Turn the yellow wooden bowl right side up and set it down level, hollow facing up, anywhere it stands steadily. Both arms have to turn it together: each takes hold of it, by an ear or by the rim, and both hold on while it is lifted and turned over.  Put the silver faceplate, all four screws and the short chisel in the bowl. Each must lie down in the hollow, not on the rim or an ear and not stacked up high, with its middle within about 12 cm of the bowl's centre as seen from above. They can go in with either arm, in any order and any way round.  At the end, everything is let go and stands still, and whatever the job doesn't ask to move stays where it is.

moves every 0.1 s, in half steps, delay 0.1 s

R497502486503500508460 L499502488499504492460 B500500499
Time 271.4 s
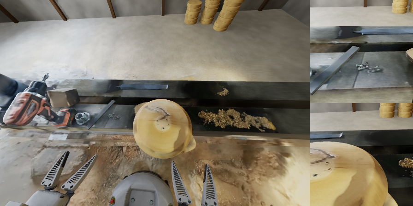C562 R527611239506543590600502492119e504587085 L420610250512547587599498487119e391587095 E500530

R493504472504498518460 L498504478501508484460
R488508457505498528460 L492510463498512474460
R485512447503500532464 L494512452497514468463
R480518438501500536472 L491516445493512469472
R480518434501500536493 L494520440491512469493
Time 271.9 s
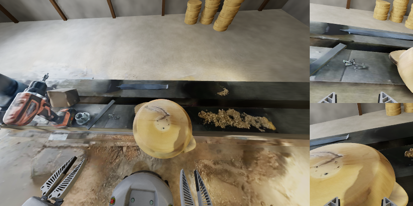C562 R525611231498540592597522493041e502590079 L419611243529543585595478479041e386590089 E500530

R479518430501502536500 L494516440489512467500
R477518428499502536500 L492518438487510467500
R477518426499504536500 L494516436487510469500
R477518426499506536500 L494518432485508469500
R484514453498504522500e492508463 L496514456490504481500
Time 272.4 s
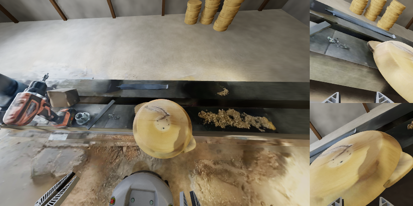C562 R521613214489536592586551490037e494592068 L416613228549540578582449474037e381591080 E500530

R483514451498504522500e498508460 L498512458488504481500
R490516437496506526500 L499510444486506475500
R495516448496506520500 L496512456488504481500e480498482
R492510477497502508500e506506475 L502510480493502493500e483498490
R491508465497504514500e503506464 L493514469489502489500
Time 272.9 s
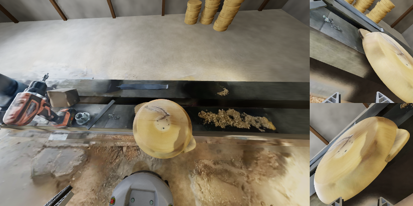C562 R517614203485535592574566487037e490592060 L415615218558537573572434477037e378592076 E500530

R497512468497504512500e503506468 L497510470491502489500e499502490
R504512482e506504477 L499508484e501502494
R499510468499506512500 L499508470491502489500
R496510462499506514500 L495510464491502487500
R500510476499504508500e505504469 L502508478495502492500e501502492
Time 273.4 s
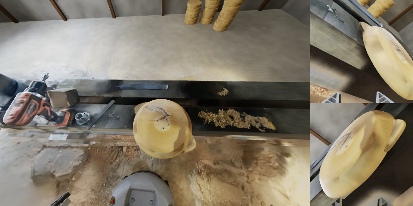C562 R515615196484534593566573484037e490593053 L414616212561537570566427481037e376592074 E500530

R495506464497506514500e502502458 L499508466491500487500
R497510468497504510500e504502461 L495508470491500489500e482498484
R496514452496508516500 L490520457485500489500
R496510458498508516500 L494512460487502487500
R491516445496510520500e484490439 L485524445483500486500
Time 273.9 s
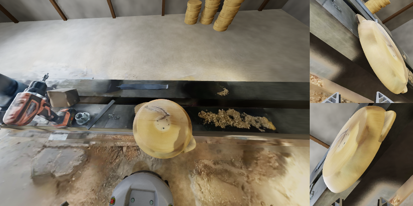C562 R514616188484533593556581481037e488592044 L414616205566534567557419485037e372591069 E500530

R486516433496510524500e485486425 L484524437480498482500
R490520439496510520500 L487524445483498486500
R490518439496510520500 L487524445481500486500e460482462
R490514433496512524500e479474426 L488520437480500482500e460480458
R492514440496512520500e493476422 L481526446483498488500
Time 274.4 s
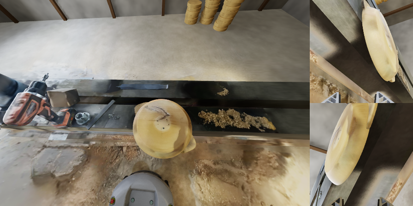C562 R511617175485532594537589475037e482588031 L413618192571532562543410498037e363588061 E500530

R493520442494510517500 L486522457485496491500
R491514449496510516500 L494512462487498491500e475484470
R492512455498508516500e497474442 L497512466489500491500e465476471
R491504467499506514500e512480439 L489516473491498495500
R497510472499504506500 L492512481494498499500
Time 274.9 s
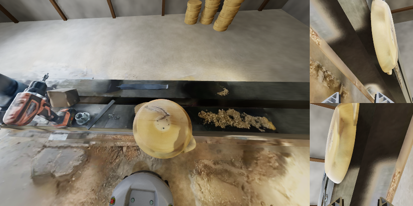C562 R509619163488532594521593471037e480582017 L410621182574532560535407508037e357584054 E500530

R496510476499504506500 L495506486496498498500e470476483
R496504482499504506500e518488460 L495502492498498496500e460470486
R497500486501504506500e528490455 L491508491
R500506482498502502500 L495506490496500500500
R497504484498502504500 L499502492e471474495
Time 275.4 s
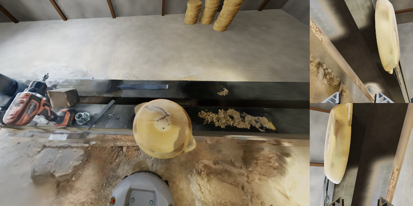C562 R508620159489532594516594469037e483579007 L410622180574533559533406511037e352580050 E500530

R495500486501502506500e525490466 L497502492498500498500e465468493
R495500488501502506500e534490461 L493504491
R499506488 L495504494
R499504494 Le492492499
Le492492501
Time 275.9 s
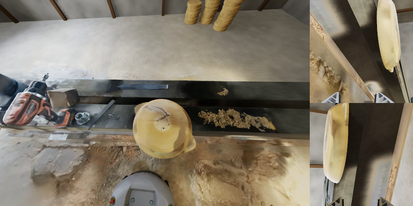C562 R508620156489532594512594469037e488578002 L409623178574533559532406512037e347576049 E500530

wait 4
B504498500
B509497501
B514495501
B518493501
B520492501
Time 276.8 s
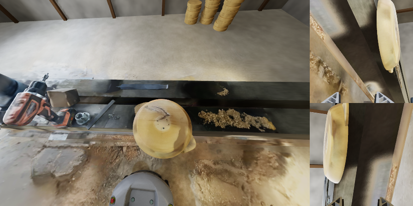C562 R508620157489532594512594469037e488578003 L409623179574533559532406512037e347575051 E500530

B520491501
B521491501
B521491501
B521491501
B521491501
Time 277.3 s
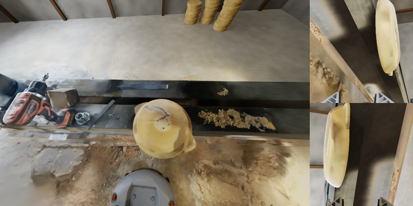C562 R511620163489532594512594469037e491578008 L412623185574533559532406512037e349575056 E500530

B521491501
B521492501
B521492502
B521492502
B521491502
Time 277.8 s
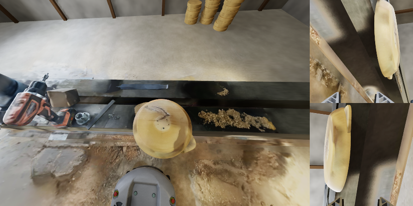C562 R513620168489532594512594469037e493578014 L414623190574533559532406512037e352575061 E500530

B521491501
B521491501
B521491502
B521491502
B520491502
